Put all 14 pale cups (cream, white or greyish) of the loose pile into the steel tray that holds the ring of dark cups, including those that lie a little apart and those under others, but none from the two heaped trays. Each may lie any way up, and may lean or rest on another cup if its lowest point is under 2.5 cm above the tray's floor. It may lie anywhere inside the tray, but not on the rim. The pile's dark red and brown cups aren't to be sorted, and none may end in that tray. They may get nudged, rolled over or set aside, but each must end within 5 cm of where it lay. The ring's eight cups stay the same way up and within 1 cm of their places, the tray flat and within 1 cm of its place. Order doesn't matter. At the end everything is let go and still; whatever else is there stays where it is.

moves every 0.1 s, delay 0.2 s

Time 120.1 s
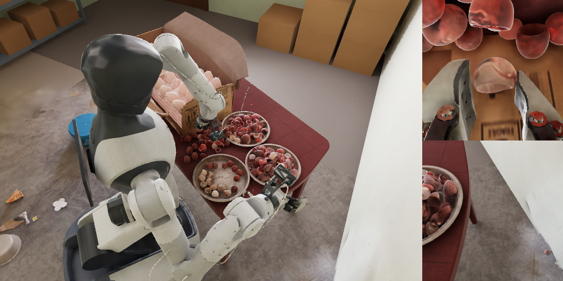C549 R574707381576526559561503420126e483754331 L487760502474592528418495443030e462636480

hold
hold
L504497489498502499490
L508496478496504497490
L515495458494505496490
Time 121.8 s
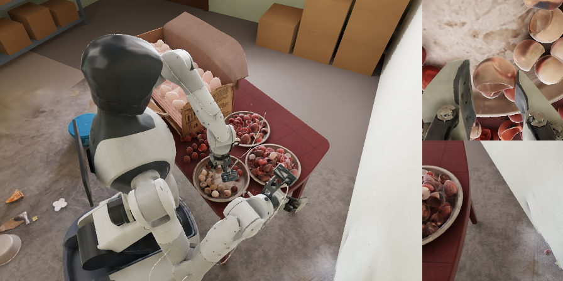C549 R574707381576526559561503420126e483754331 L510765434498600501404499473030e471647472

L497516497498500501505
L500507499
L501503500
hold
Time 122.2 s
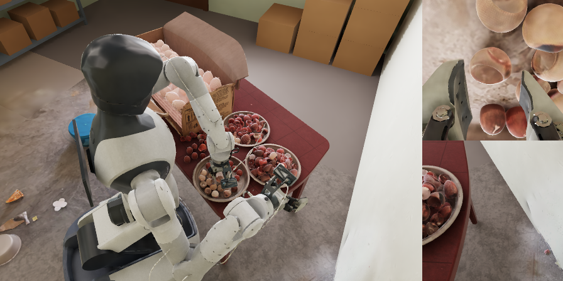C549 R574707381576526559561503420126e483754331 L510772433499600500403499474035e474653474

hold
hold
L501491502
L501481503
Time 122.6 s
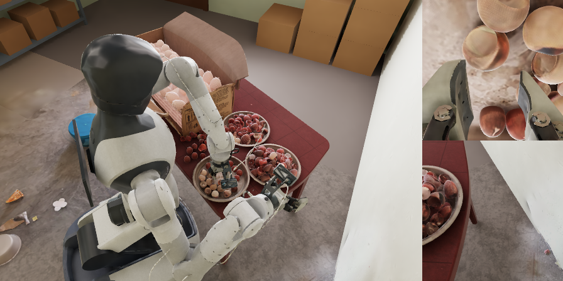C549 R574707381576526559561503420126e483754331 L511772433499600500403499474035e474652475

L500469519499504500500
L499462534498508500500e481478539
L501474551496515500500e479487555
L499489559493523501500
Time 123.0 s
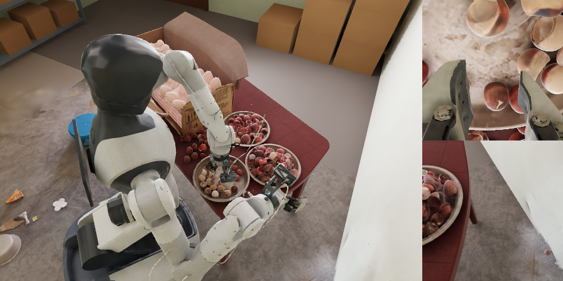C549 R574707381576526559561503420126e483754331 L511761441499600499402499481035e469648483

L495498565492527502500
L495499565491529502500
L495502560490529502500
L497503558490530502500e477526544
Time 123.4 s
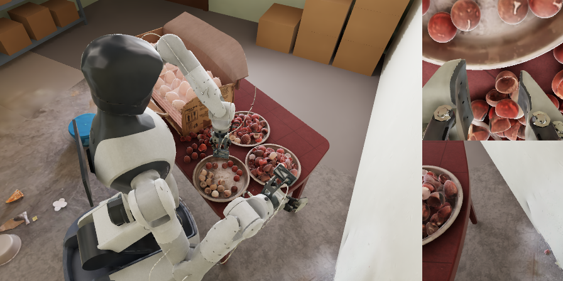C549 R574707381576526559561503420126e483754331 L511758466496599490403498523035e461649506

L497504547490528502500e485516525
L494504544493528503500e492506511
L492504533496519504500e496503506
L493502521499509503500
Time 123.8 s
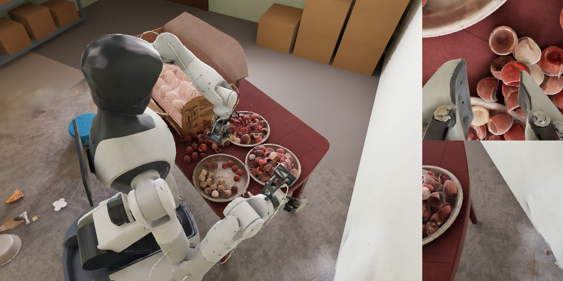C549 R574707381576526559561503420126e483754331 L512759480492598481416503554035e455656518

L499501507
hold
hold
hold
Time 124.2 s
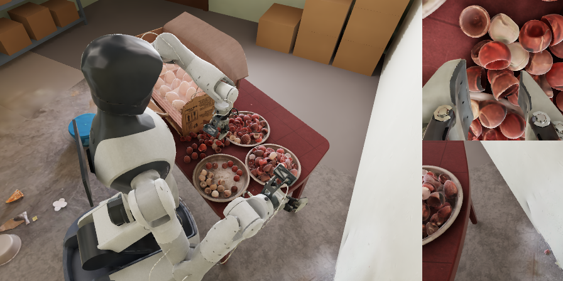C549 R574707381576526559561503420126e483754331 L510759485488597481420502560035e455657519

L503507503
L505513506
L503520505e512501489
L501523502e515500486
L499521503
L498517501
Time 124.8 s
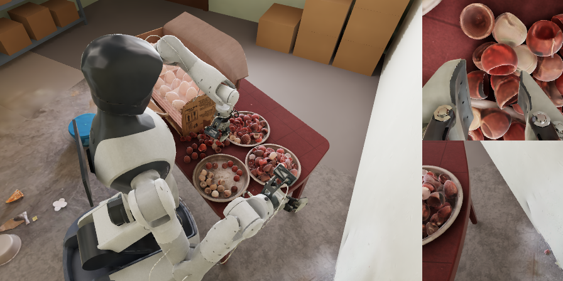C549 R574707381576526559561503420126e483754331 L512766486488597480420503560035e458658517

L498511498e509497489
L498507499e509492485
L500502504501500500475
L499501504501500501475
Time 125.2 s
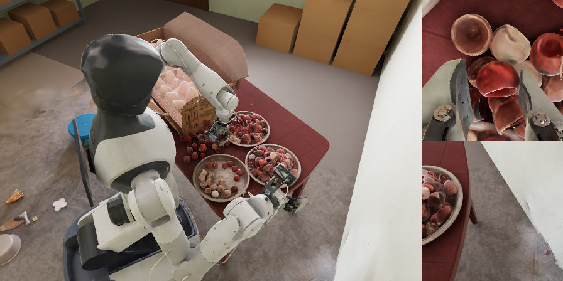C549 R574707381576526559561503420126e483754331 L511771485488597480420503560035e461658514

L500501502501500500480
L500501501500500500480e502497495
L500501501500500500480e502497495
L499500503
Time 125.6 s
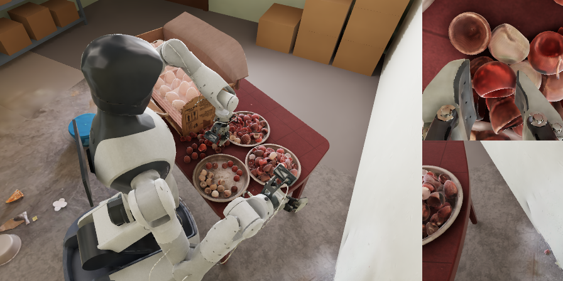C549 R574707381576526559561503420126e483754331 L511771485488597480420503560030e462657512

L500500502
hold
L501495501
L501490502
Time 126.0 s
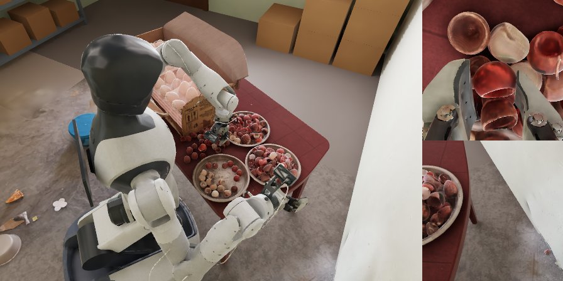C549 R574707381576526559561503420126e483754331 L511772486488597480420502560030e462656511

L503479503
L504471505e494479491
L505473505e495479489
L504479505
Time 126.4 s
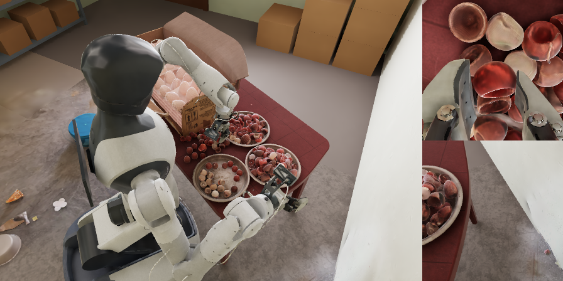C549 R574707381576526559561503420126e483754331 L512764487487597480420502560030e460653510

L502489502
L502496500
hold
hold
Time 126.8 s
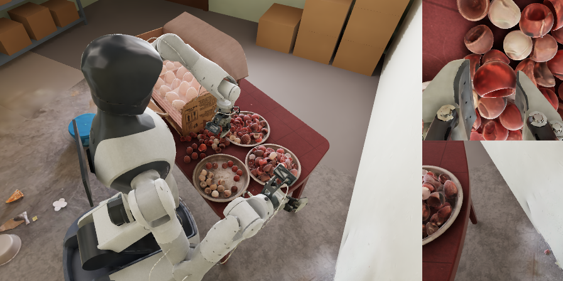C549 R574707381576526559561503420126e483754331 L513759488488597480420502560030e459648508

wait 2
L504500491505502497490
L508500483509504494490
L508507474512506493490
L510516474515506491490e516493465
L504522481516507491490e517496463
